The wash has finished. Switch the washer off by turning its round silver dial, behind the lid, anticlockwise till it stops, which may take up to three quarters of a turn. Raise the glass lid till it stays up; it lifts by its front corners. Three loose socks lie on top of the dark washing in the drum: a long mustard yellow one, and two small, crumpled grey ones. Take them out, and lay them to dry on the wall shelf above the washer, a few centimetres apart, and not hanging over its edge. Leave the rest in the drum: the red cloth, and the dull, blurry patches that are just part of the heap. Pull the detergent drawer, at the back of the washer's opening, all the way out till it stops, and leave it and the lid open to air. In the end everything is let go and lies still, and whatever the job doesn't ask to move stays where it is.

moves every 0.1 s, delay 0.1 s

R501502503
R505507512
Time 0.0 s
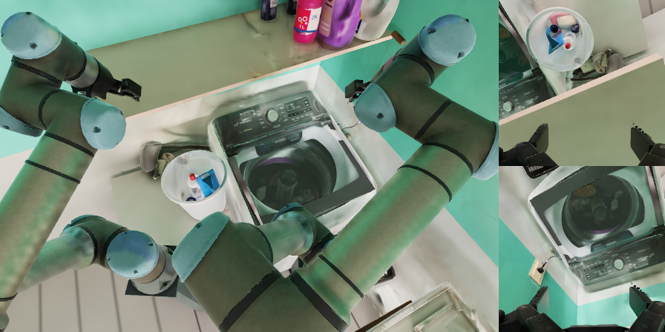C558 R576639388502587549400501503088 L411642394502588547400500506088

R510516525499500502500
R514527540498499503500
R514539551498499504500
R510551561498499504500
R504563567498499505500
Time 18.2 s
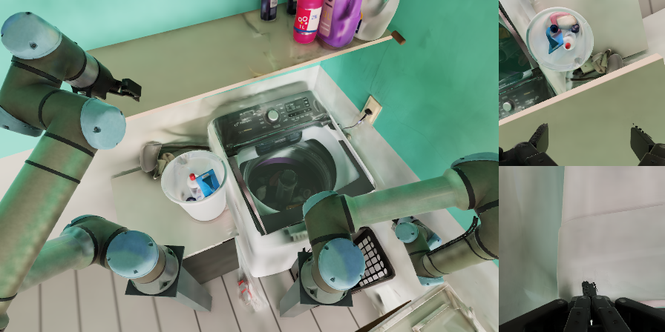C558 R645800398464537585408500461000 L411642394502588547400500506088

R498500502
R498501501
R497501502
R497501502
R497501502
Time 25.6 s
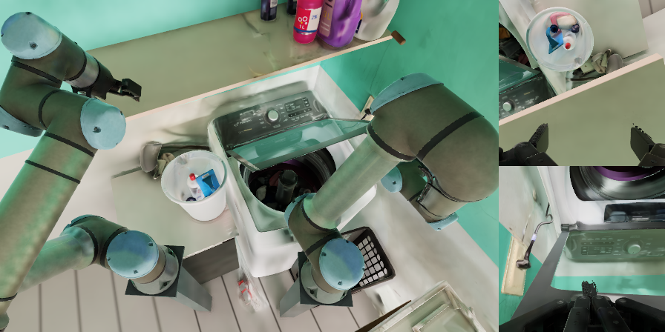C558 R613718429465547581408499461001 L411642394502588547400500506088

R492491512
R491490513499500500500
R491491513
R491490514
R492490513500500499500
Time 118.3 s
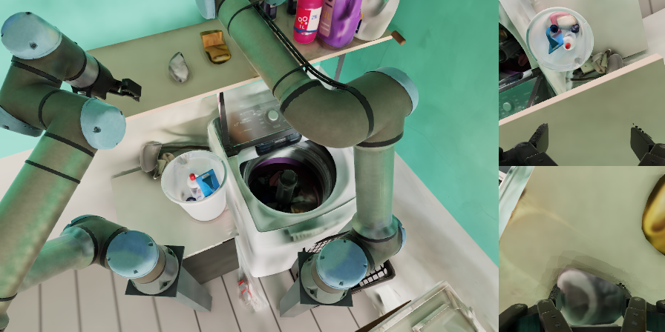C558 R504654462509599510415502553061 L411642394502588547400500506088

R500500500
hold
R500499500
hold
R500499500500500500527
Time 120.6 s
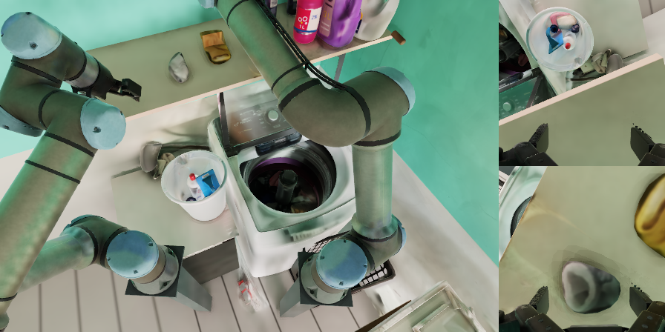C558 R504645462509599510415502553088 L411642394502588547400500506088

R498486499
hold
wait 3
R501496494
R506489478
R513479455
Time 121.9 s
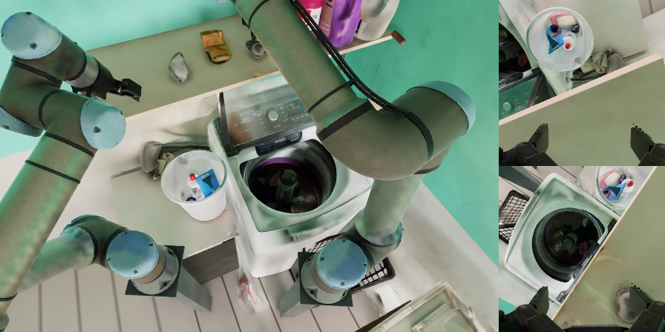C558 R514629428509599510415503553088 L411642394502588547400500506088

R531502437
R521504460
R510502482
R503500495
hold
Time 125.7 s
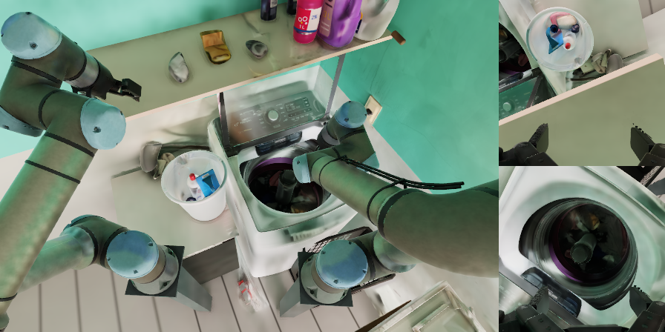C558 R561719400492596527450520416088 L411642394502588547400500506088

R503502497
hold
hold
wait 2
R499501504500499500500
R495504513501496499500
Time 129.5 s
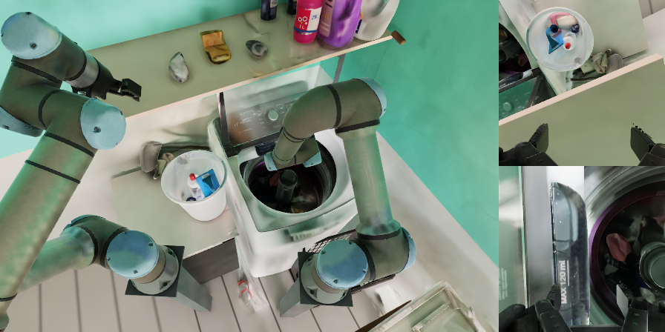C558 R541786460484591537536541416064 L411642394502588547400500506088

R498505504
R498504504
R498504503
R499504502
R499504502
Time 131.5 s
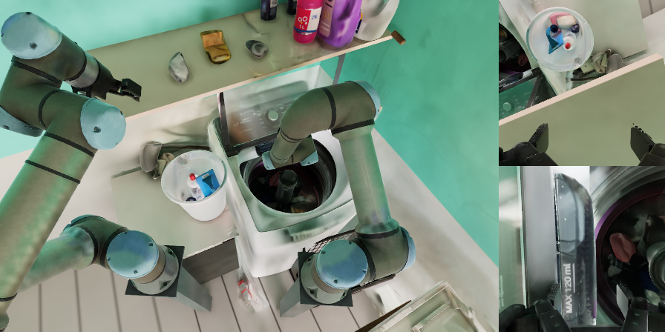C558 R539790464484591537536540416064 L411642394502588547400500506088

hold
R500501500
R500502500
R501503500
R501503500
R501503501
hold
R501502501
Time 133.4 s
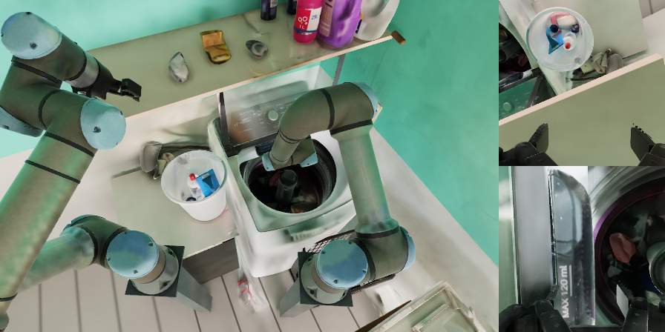C558 R539793464484591537536540416064 L411642394502588547400500506088

R500498501
hold
R500499501
R500500501
R501501498
R503501494
R505503490
R505503490
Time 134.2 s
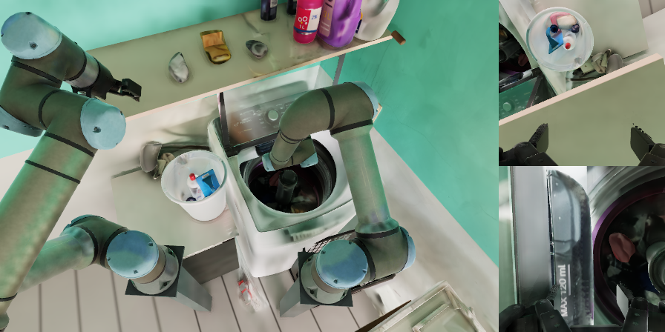C558 R539793463484591537536541416064 L411642394502588547400500506088

R505502491
R505502491
R505503491
R504503492
R504503492
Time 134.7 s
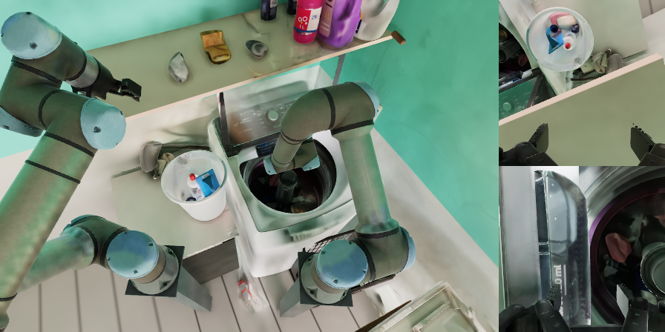C558 R541793460484591538536541416064 L411642394502588547400500506088

R504503492
R504503492
R504504492
R503504493
R503504494
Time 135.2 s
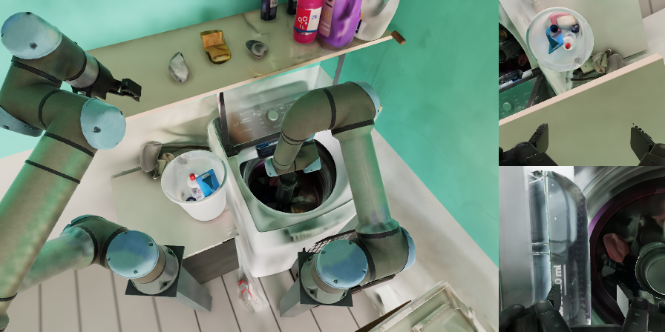C558 R542793457484591538536541416065 L411642394502588547400500506088

R503504494
R503504494
R503504493
R503504494
R503504493
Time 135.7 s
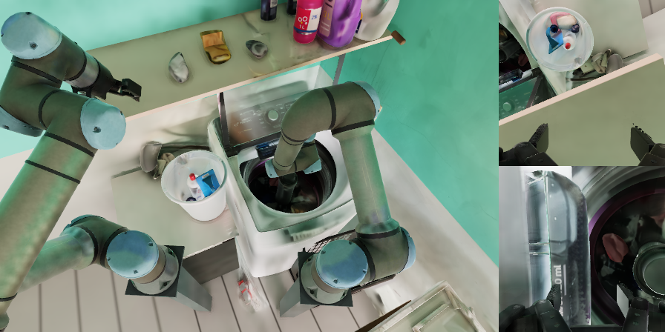C558 R542793456484591538536542416065 L411642394502588547400500506088

R503504494
R503504493
R503505494
R503505494
R503505494
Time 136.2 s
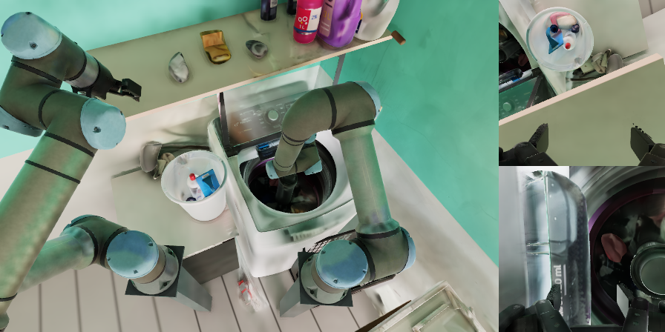C558 R543793455484591538536542416065 L411642394502588547400500506088

R503505493
R504505493
R503505494
R503505495
R503505495
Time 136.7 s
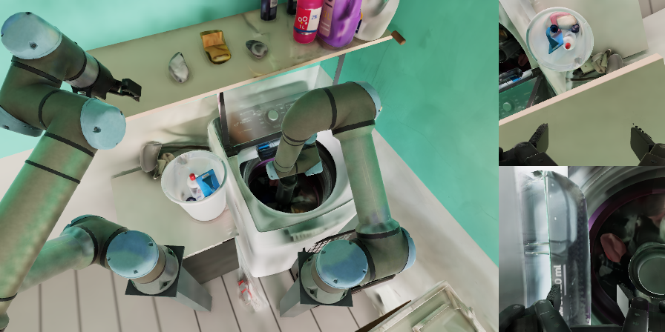C558 R543793454484591538536542416065 L411642394502588547400500506088

R503505495
R503505495
R500500500500500500500
hold
R500499500
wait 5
R500497500
R499493502498500499500
R497494507
R495497513
R493501516
R493503515
R493503514
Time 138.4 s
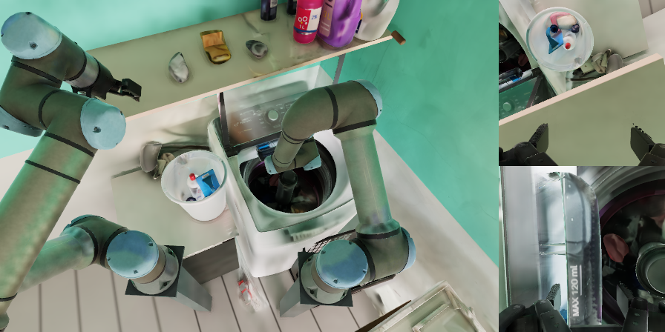C558 R541791459484592537536540416064 L411642394502588547400500506088

R495508509
R498514503
R500519499
R500518500
R502512495
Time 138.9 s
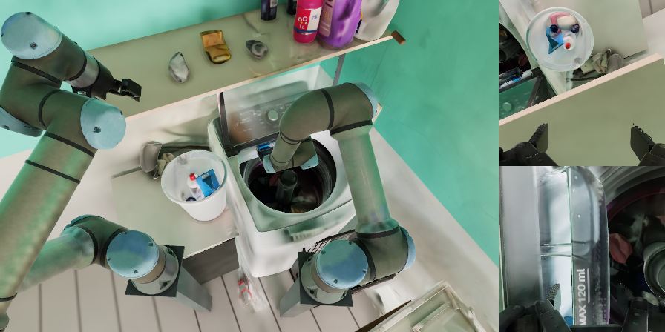C558 R540795462484592537536540416064 L411642394502588547400500506088

R505506489
R507502484
R507500486
R506500488
R505500489
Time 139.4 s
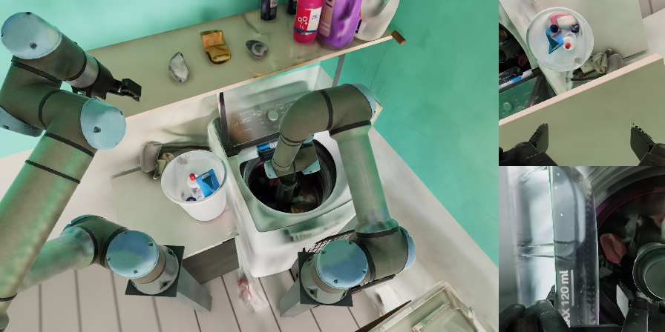C558 R542798457485592537536540416064 L411642394502588547400500506088

R505500490
R504500491
R504500492
R504500493
R504500493
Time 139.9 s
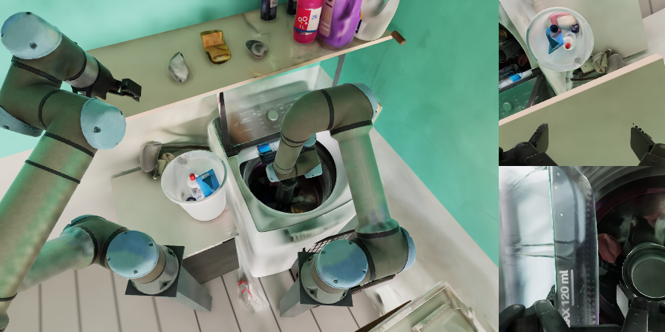C558 R544798452485592537536540416064 L411642394502588547400500506088

R503500494
R503500494
R502500495
R502500495
R502500496
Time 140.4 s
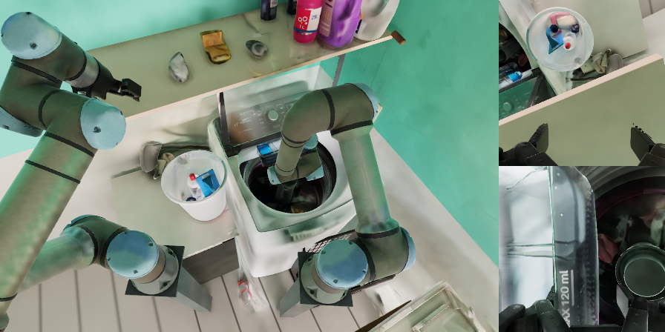C558 R545798450485592537536540416064 L411642394502588547400500506088

R502500496
R502500497
R502500497
R502500497
R502500497
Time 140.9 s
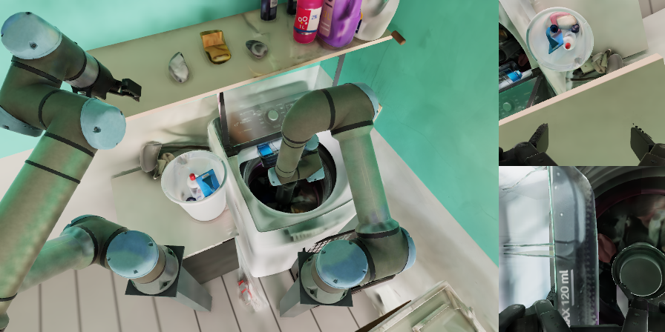C558 R545798448485592537536540416064 L411642394502588547400500506088

R502500497
R502500498
R502500497
R501500497
R501500497
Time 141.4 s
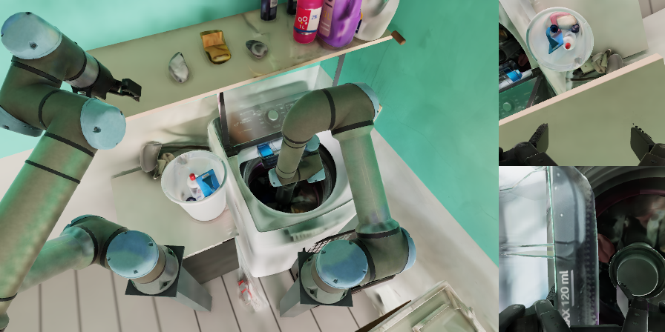C558 R546798447485592537536540416064 L411642394502588547400500506088

R501500498
R501500498
R501500498
R501500498
hold
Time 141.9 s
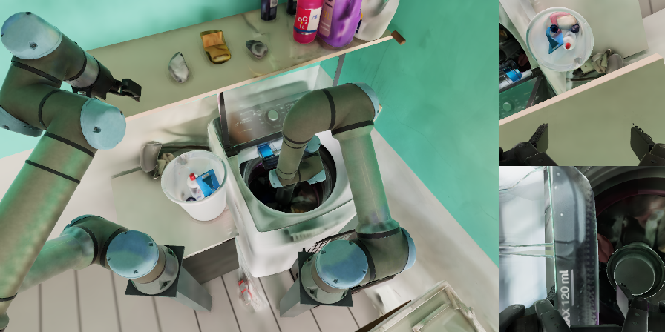C558 R546798446485592537536540416064 L411642394502588547400500506088

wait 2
R501500499
R501500498
R502499498
R502499498500501501500
R502499498
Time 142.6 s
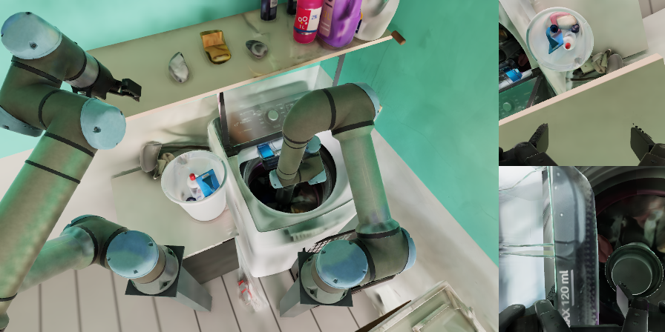C558 R547798445485592537536540416064 L411642394502588547400500506088

R501500498
R501501497
R501501498
R501501497
R501501497
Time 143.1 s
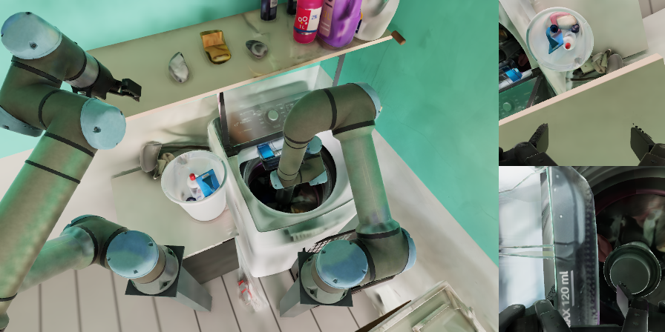C558 R547797444484591537535540416064 L411642394502588547400500506088

R502501496
R502501497
R502501497
R501501497
R501501497
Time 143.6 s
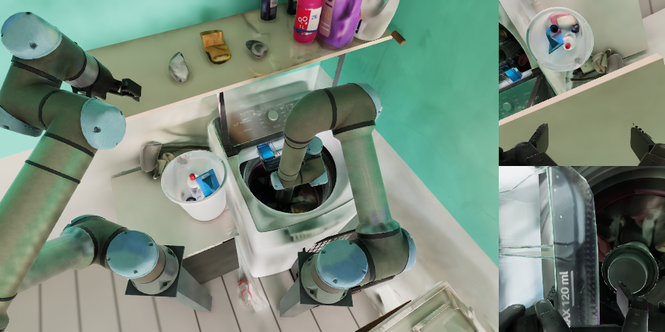C558 R548797443484591537535541416064 L411642394502588547400500506088

R500500500
hold
hold
hold
hold
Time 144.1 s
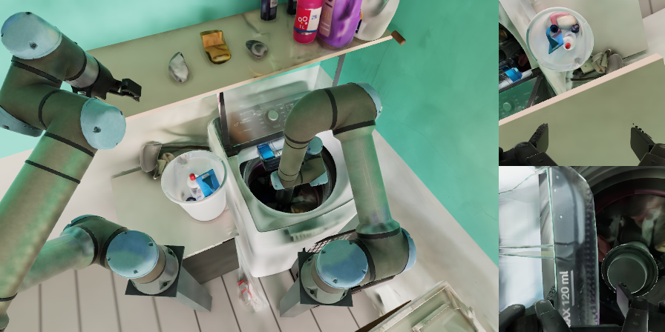C558 R548797443484591537535540415064 L411642394502588547400500506088

R499494501501500500524
R499488502501500500524
R499471502501500500524
R499459501500500500510
R502446494
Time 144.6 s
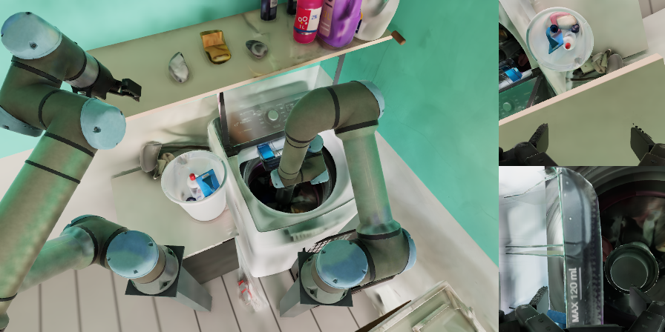C558 R548791444484591538535541416088 L411642394502588547400500506088

R505444489
R507445483
R508449482
R505469488
R502486495
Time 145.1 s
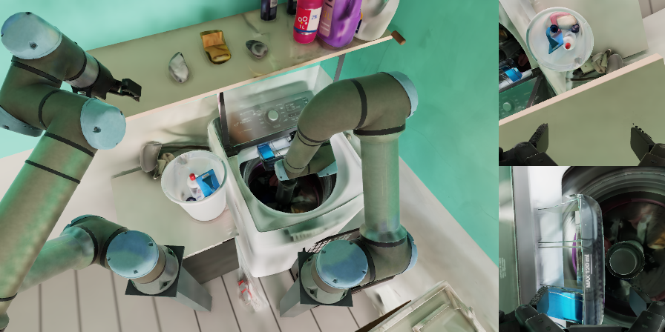C558 R550767438484591538535541416088 L411642394502588547400500506088

hold
hold
hold
hold
hold
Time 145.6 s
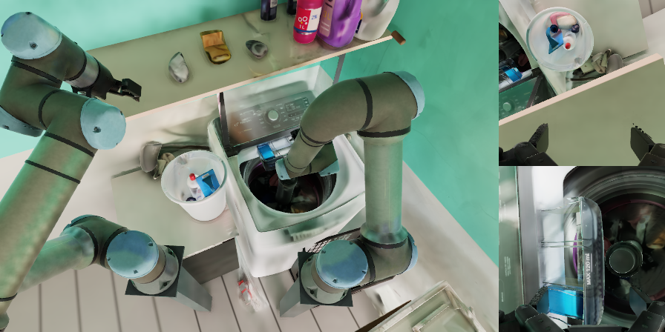C558 R550766437484591538535541416088 L411642394502588547400500506088

hold
hold
hold
hold
hold
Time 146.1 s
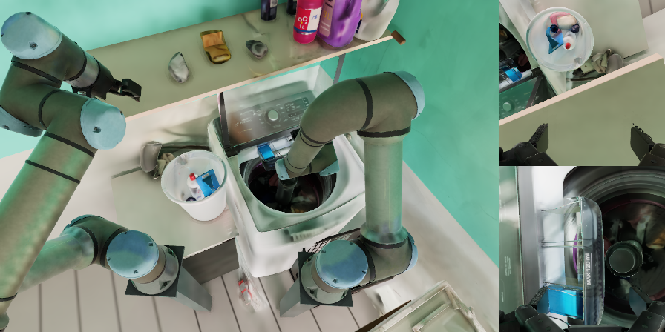C558 R550766437484591538535541416088 L411642394502588547400500506088

hold
hold
hold
hold
hold
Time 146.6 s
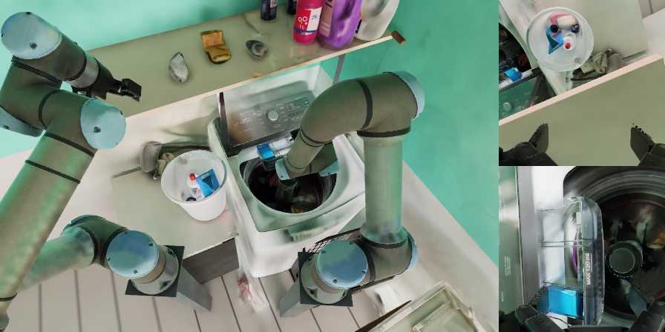C558 R550766437484591538535541416088 L411642394502588547400500506088

done
